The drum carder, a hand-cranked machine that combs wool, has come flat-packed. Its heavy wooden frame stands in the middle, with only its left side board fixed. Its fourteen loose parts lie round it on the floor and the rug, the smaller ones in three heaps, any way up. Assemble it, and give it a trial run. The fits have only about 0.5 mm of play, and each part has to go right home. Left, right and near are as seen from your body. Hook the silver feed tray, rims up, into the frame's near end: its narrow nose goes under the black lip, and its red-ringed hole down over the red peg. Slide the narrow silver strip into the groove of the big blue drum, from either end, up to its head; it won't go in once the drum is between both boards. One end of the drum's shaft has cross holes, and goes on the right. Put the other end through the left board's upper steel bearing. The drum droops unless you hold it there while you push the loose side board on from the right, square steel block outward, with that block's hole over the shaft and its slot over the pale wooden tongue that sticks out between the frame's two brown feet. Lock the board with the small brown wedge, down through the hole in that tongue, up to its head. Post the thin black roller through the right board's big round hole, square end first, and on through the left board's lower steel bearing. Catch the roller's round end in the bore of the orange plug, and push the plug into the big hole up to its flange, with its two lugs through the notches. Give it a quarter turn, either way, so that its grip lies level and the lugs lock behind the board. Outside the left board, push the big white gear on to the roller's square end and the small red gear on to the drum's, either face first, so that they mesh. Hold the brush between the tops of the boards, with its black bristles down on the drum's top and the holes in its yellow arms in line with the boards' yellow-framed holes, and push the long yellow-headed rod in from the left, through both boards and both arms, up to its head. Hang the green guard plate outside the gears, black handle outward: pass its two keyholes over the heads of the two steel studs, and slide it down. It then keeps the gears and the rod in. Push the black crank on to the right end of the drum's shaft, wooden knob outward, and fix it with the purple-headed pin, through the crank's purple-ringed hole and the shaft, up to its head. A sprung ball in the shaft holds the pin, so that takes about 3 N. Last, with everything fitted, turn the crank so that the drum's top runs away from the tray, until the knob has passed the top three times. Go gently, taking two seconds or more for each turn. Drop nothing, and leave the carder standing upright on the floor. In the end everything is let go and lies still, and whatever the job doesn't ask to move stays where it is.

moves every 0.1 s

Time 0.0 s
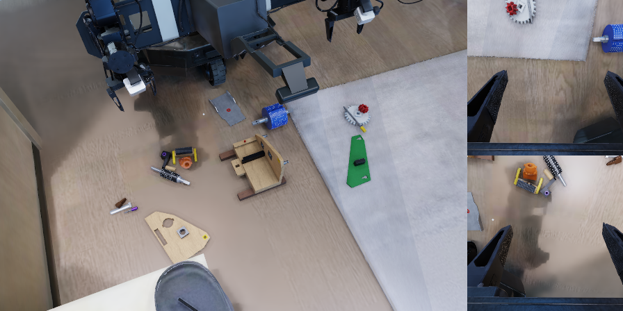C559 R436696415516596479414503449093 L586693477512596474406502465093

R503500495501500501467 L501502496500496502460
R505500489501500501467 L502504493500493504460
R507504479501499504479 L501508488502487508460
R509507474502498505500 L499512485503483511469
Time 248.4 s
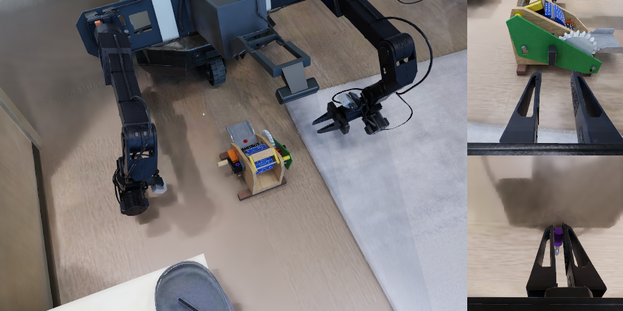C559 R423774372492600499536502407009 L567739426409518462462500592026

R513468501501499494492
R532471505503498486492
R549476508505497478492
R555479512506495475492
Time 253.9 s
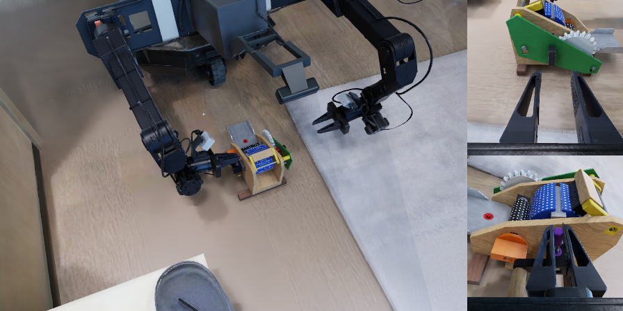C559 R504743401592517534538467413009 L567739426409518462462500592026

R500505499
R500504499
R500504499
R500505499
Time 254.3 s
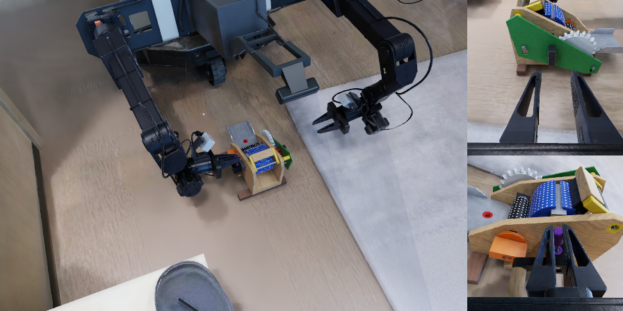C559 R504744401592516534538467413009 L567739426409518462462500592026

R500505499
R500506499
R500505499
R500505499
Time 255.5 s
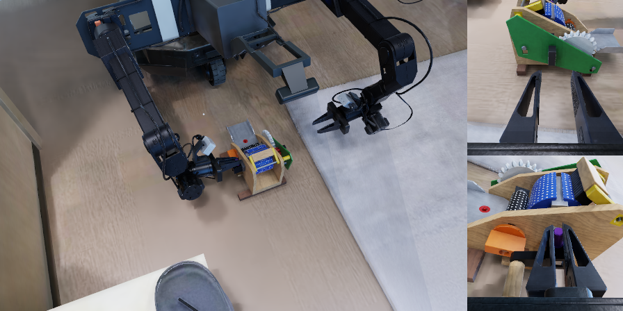C559 R505747400592516535538467413009 L567739426409518462462500592026

hold
hold
R500503500
R500504499
R500504499
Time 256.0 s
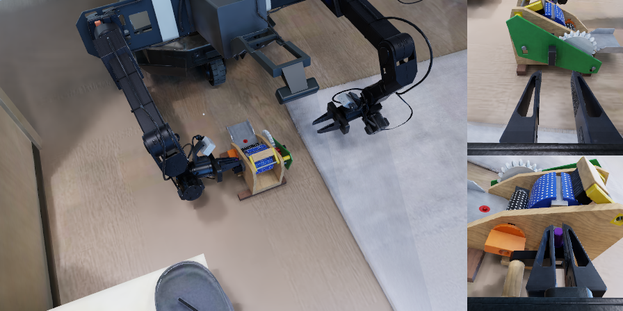C559 R505748400592515535538467413009 L567739426409518462462500592026

R500504499
R500500500500500500500
hold
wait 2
R500500500500500500523
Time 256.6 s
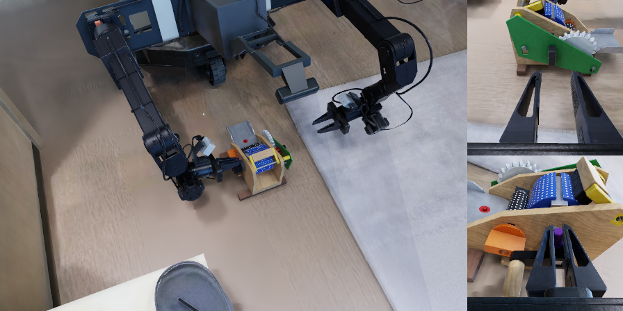C559 R505748400592515535538467413013 L567739426409518462462500592026

R500500500500500500523
R500500500500500500515
hold
hold
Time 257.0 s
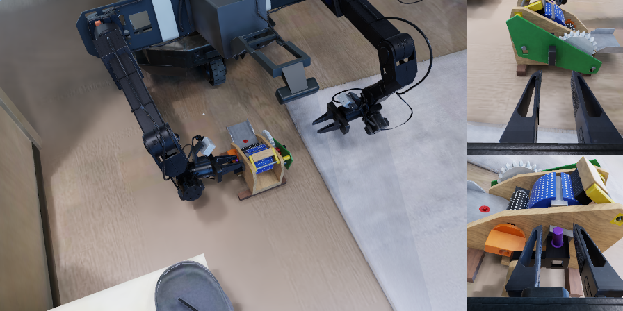C559 R505748400592515535538467413031 L567739426409518462462500592026

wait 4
R492499497
R483497494
R475491490501501503500
R472485489503501505500
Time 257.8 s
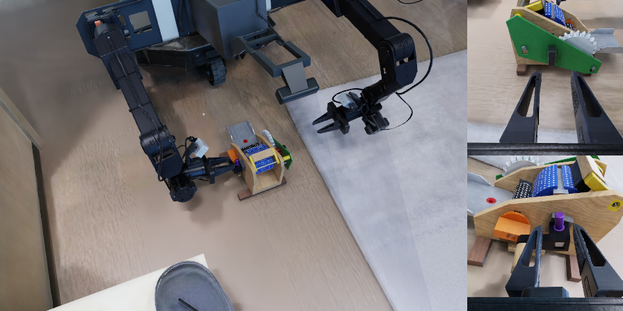C559 R498747398592517535538469413031 L567739426409518462462500592026

R476473493505502513500
R479467499509504522500
R480465510512504528500
R478469518514504531500
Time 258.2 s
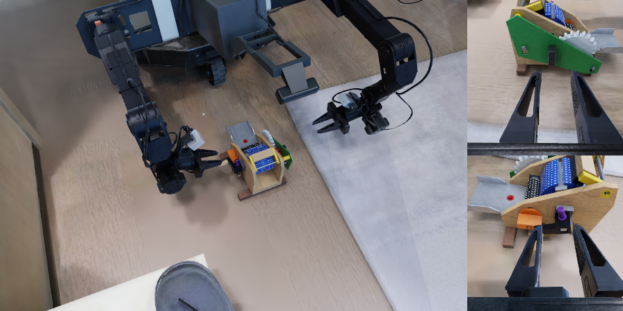C559 R489737398584542534540493409031 L567739426409518462462500592026

R478486522514503533500
R481499520512501532500
R497522508506499525500
R513537495500497517500
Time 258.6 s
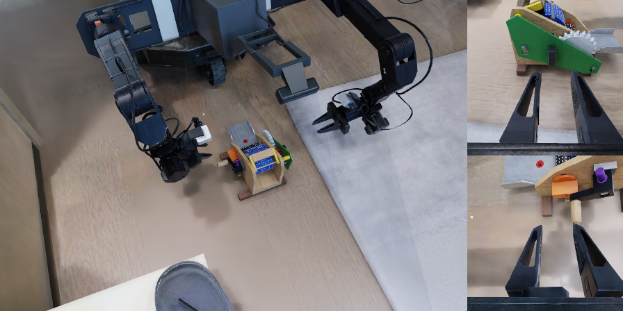C559 R484743402559571538536519409031 L567739426409518462462500592026

R523540489496497509500
R522534493497497506500
R513520497499498506500
R506510499500498506500
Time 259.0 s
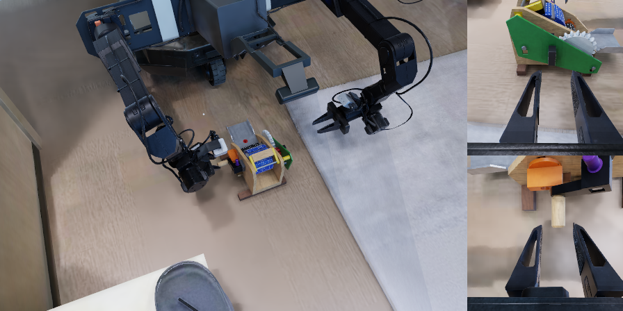C559 R488753400551577538537520409031 L567739426409518462462500592026

R502502501500499503500
R503499500
R502499501
R502499500
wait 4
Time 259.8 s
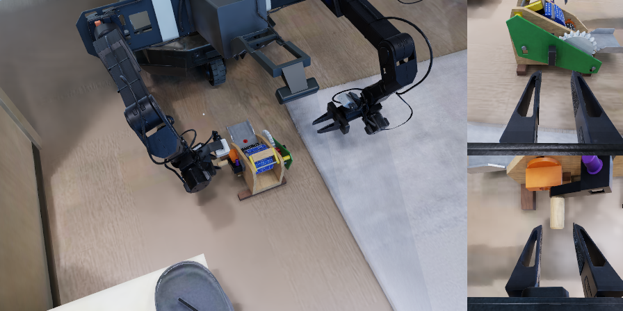C559 R489753400549578538537520409031 L567739426409518462462500592026

hold
R503504502
R506508504
R509512506
R510514507
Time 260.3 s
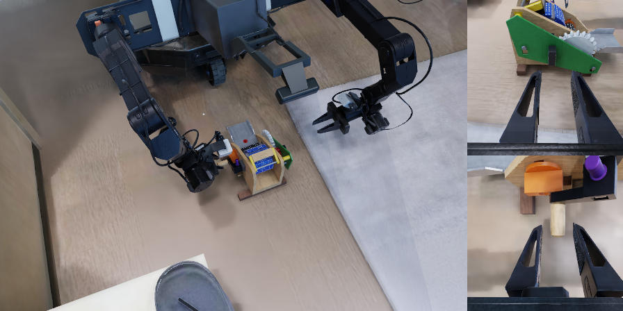C559 R491756402549578538537521409031 L567739426409518462462500592026

R509512506
R507511505
R504506502
R502503500
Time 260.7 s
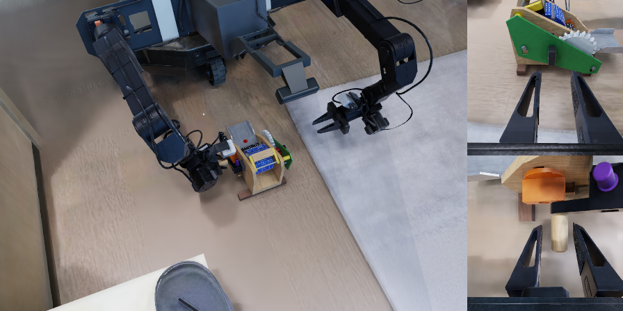C559 R493759404549578538537521410031 L567739426409518462462500592026

hold
hold
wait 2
R500501500500500499495
R500501501500500499495
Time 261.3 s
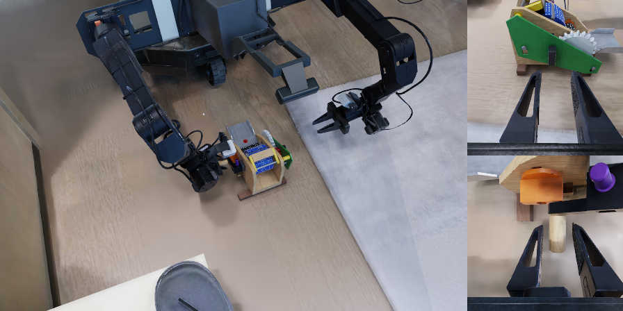C559 R494759403550578538537520409029 L567739426409518462462500592026

R499501500500500500495
R499500500500500500495
R500500500500500500495
R500500501500500500495
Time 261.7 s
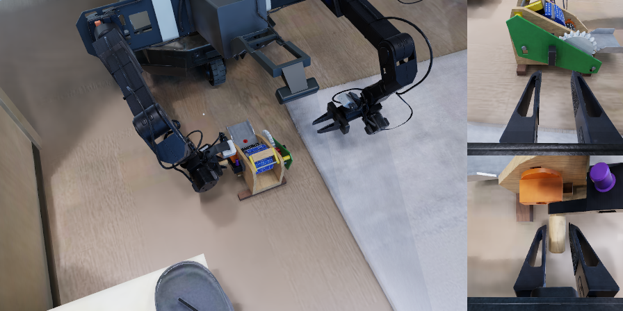C559 R494759403550578538537520409022 L567739426409518462462500592026

R500499501500500500495
R500500500500500500495
R500500500500500500495
R500500499499500500495
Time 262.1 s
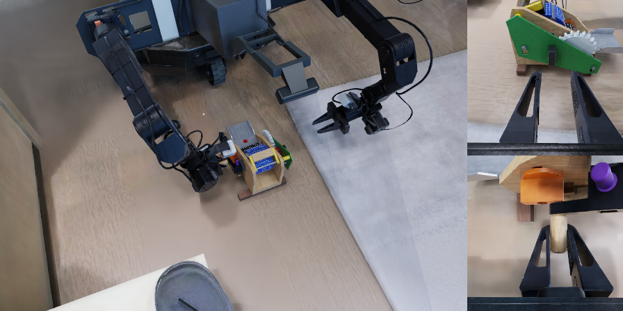C559 R494759404549578538537520409016 L567739426409518462462500592026

R500500499499500500495
R501499499500501500495
R501500499500500500495
R500500499500500500508
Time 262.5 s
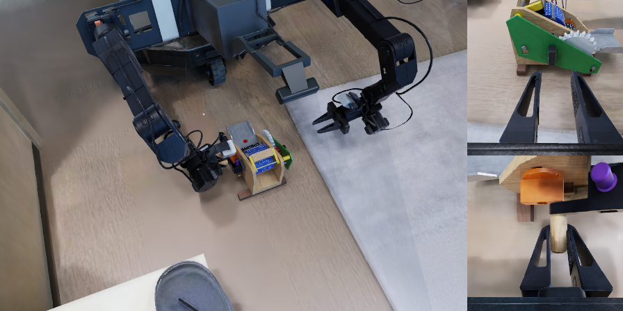C559 R494759404550578538537520409015 L567739426409518462462500592026

hold
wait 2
R500497501
R500495501
R499489501
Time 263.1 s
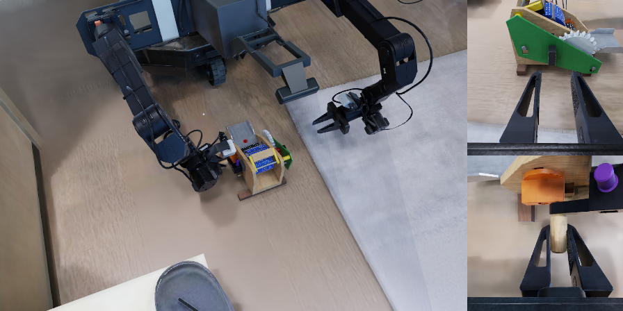C559 R494758404550578538537521409016 L567739426409518462462500592026

R499484502
R500479499
R501476496
R504475489
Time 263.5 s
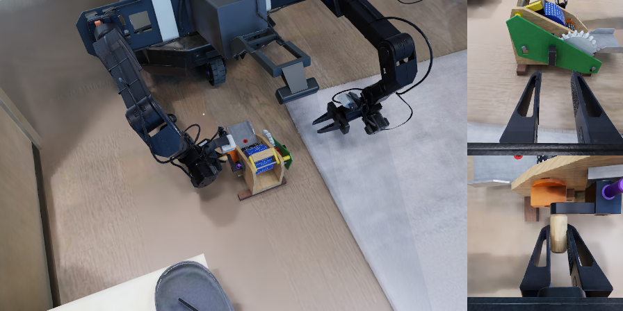C559 R493751403549578538537521410016 L567739426409518462462500592026

R507477483
R509482479
R510486476
R511494475
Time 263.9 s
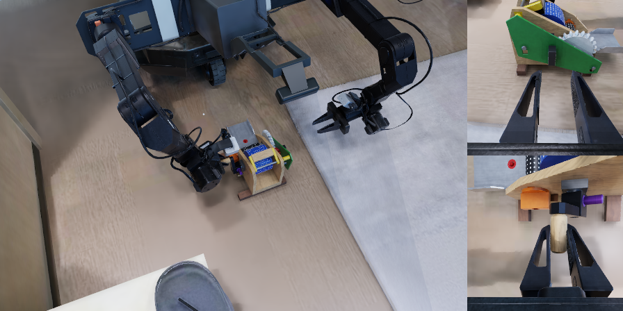C559 R496745396549578539538521410016 L567739426409518462462500592026

R511500474
R510508475
R509513477
R508518480
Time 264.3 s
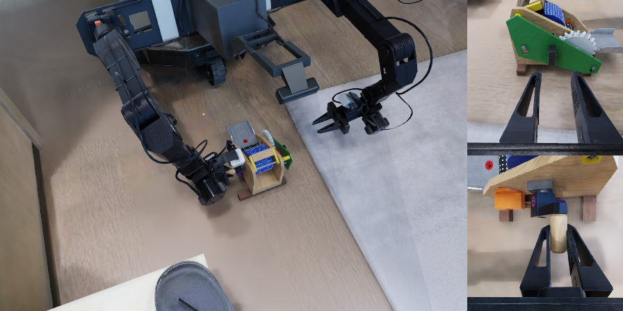C559 R500748388549578538537521410016 L567739426409518462462500592026

R506522484
R503525490
R501527494
R498527502
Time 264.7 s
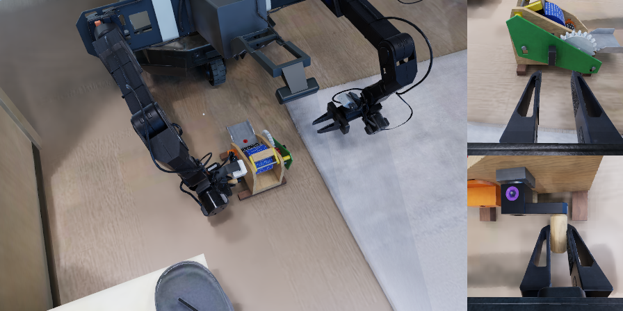C559 R501757385549578538537521409016 L567739426409518462462500592026

R496527507
R493523513
R491520518
R490513521
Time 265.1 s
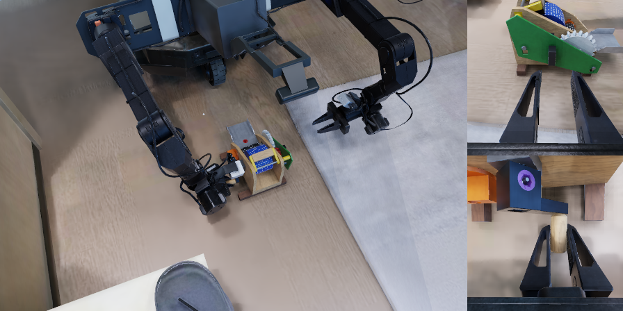C559 R500764389550578537537520409016 L567739426409518462462500592026

R489509525
R488501527
R488496528
R489488526
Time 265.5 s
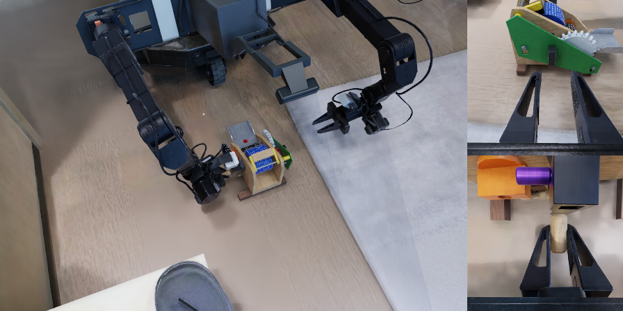C559 R495765398550578537537519409016 L567739426409518462462500592026

R491483521
R493477516
R496474512
R499472505
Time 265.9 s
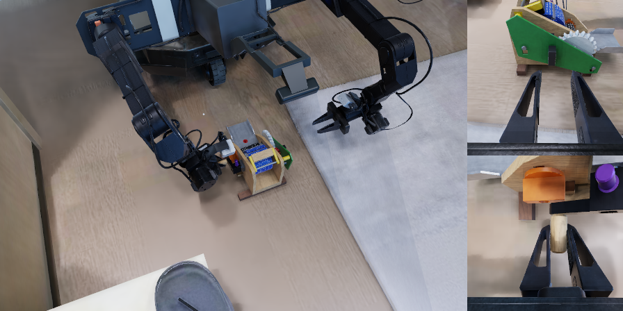C559 R493757404549578538537521409016 L567739426409518462462500592026

R501472500
R504473492
R506475486
R508480481
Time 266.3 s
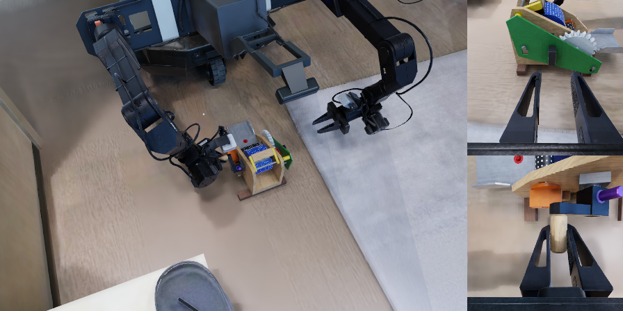C559 R494748401549578538537521410016 L567739426409518462462500592026

R510484478
R510491476
R511496474
R511504474
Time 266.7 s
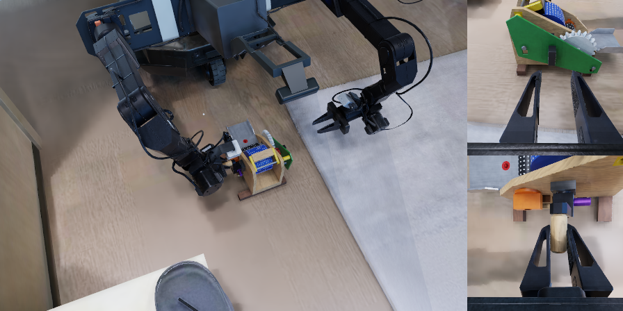C559 R498745393549578538537521410016 L567739426409518462462500592026

R510510474
R508516479
R507520482
R504524487
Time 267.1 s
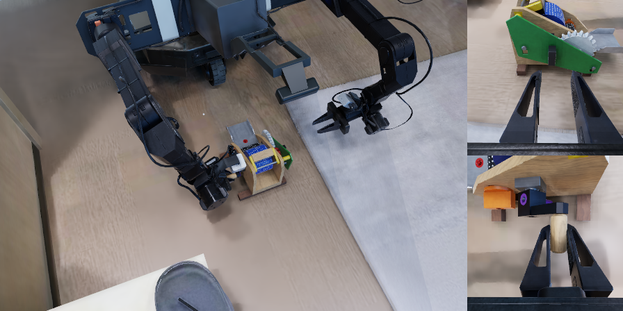C559 R501751386549578538537521409016 L567739426409518462462500592026

R502527492
R500527498
R498527503
R495524510
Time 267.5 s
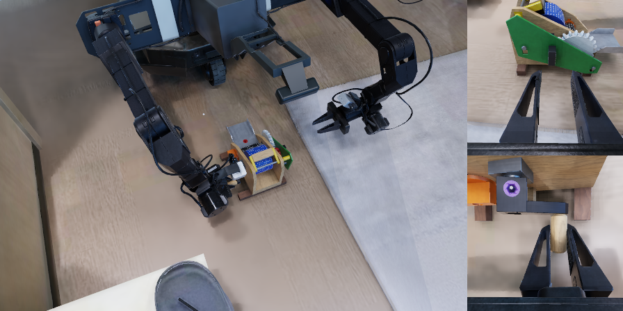C559 R501760386549578538537521409016 L567739426409518462462500592026

R492522515
R491516519
R489513523
R488505526
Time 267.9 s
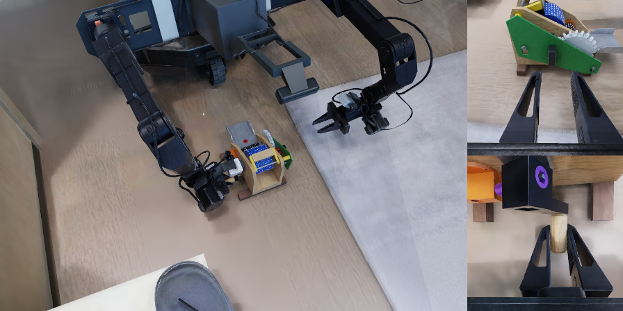C559 R499766392551578536537518409016 L567739426409518462462500592026

R487499528
R488491527
R490486524
R492480519
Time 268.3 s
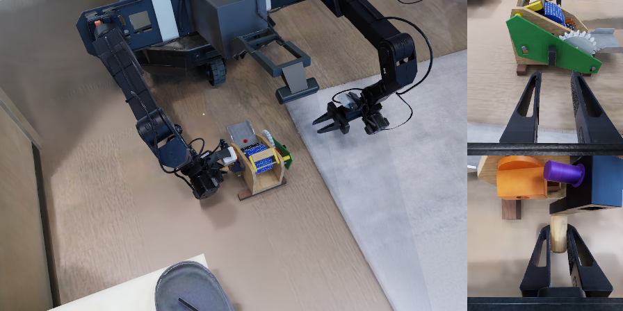C559 R494763401550578537537520409016 L567739426409518462462500592026

R494476515
R497473508
R499471503
R503472495
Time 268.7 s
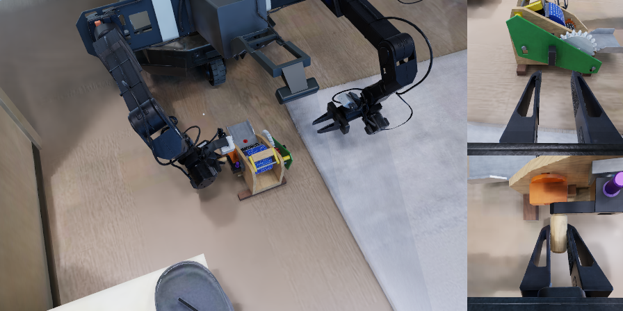C559 R493753404549578538537521410016 L567739426409518462462500592026

R505474489
R508478483
R509481480
R510488476
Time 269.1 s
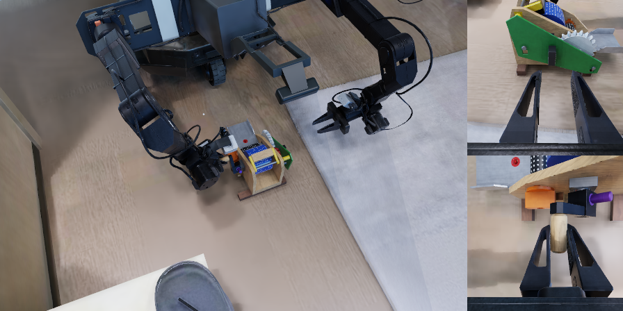C559 R495746398549578539537521410016 L567739426409518462462500592026

R511492473499501498500
R511500474
R510506475
R508510481
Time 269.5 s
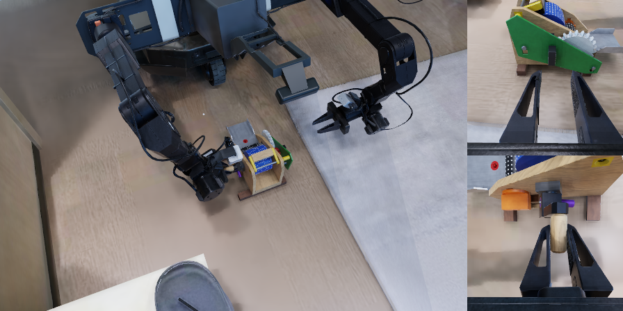C559 R499746390550578538537520409016 L567739426409518462462500592026

R506511486
R504508491
R502506494
R501503497
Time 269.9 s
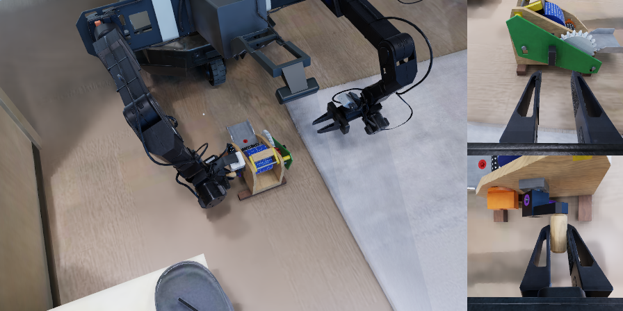C559 R500749387550578538537520409016 L567739426409518462462500592026

R500502498
hold
hold
R500500499500499500516
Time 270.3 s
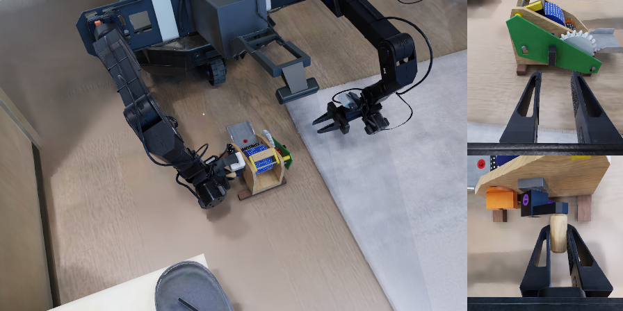C559 R500749386550578538537520409018 L567739426409518462462500592026

R500500499500499501516
R500500499500500501511
hold
hold
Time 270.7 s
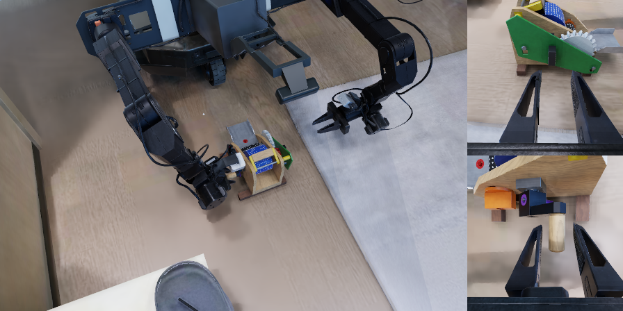C559 R500749386550578538537520409032 L567739426409518462462500592026

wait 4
R495493497
R491486494
R486479489
R484475486
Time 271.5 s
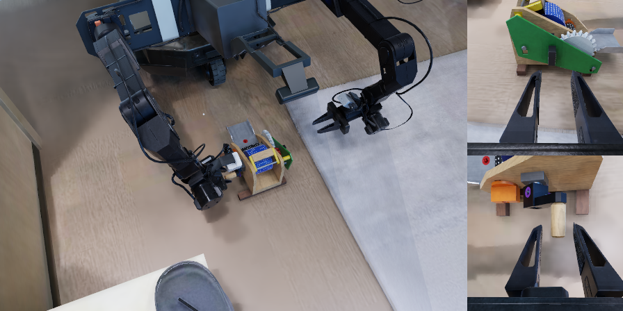C559 R497744384549578538537521409032 L567739426409518462462500592026

R474476485
R466477485
R465481486
R469484488
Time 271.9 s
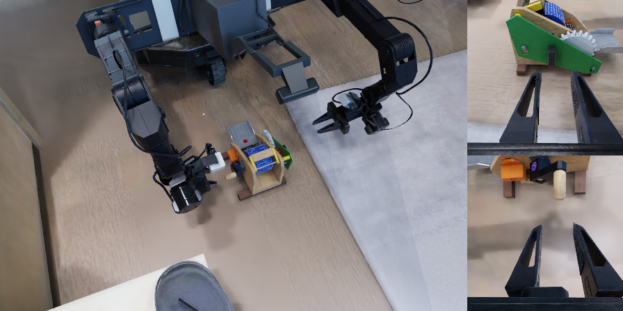C559 R485737379550578538537520409032 L567739426409518462462500592026

R478488491
R484490494
R492493497
R497496499
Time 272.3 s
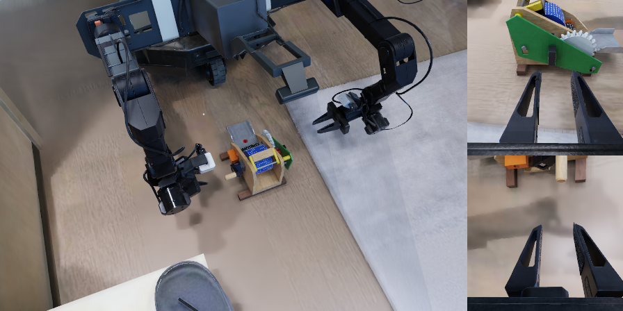C559 R480734377549578538537521409032 L567739426409518462462500592026

R500498500
hold
hold
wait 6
R506505501 L496503499505500500500
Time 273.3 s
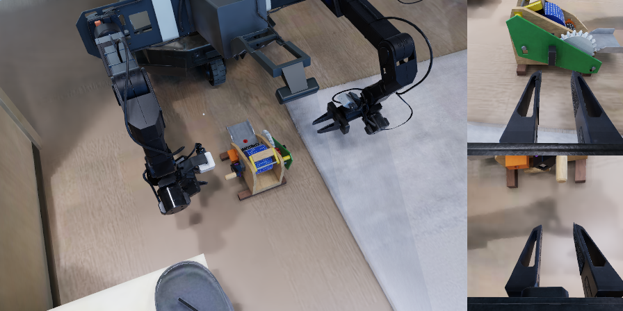C559 R481733377550578537537520409032 L567740426409519463461497592026

R512510503 L492506498511500500500
R522516507 L487507499518500499500
R528520511 L484508500524500498500
R531518512 L483506500529498495500
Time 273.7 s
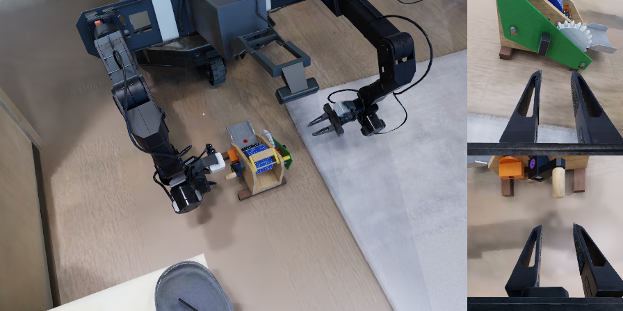C559 R488739380549579537537520409032 L563744426410532469460472587026

R530515512 L483504501533496493500
R523510509 L483498501532492492500
R517507507 L483496501532490491500
R509504503 L483491501530488491500
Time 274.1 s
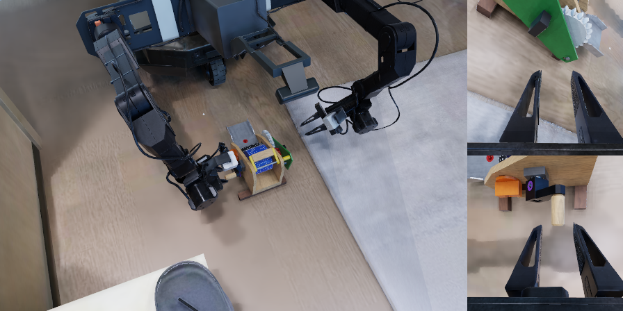C559 R495742383550578538537520409032 L557745427419556480445441559026

R505503501 L484488500530486491500
R502502500 L485485499528483491500
R502502500 L485483499527482491500
R502502499 L486482500525480491500
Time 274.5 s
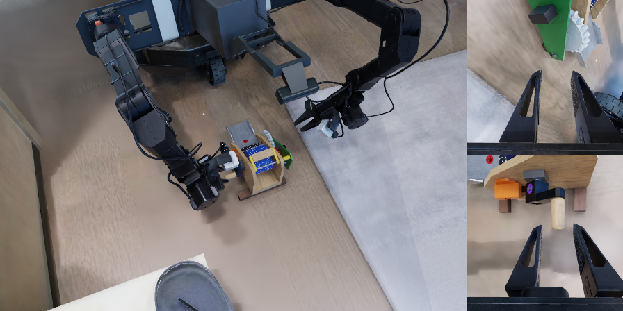C559 R496742383550578538537520409032 L553741427433574488425435514026

R501502500 L488480499524478491500
L489479498522476491500
L490478496520475491500
L492478494518474491500
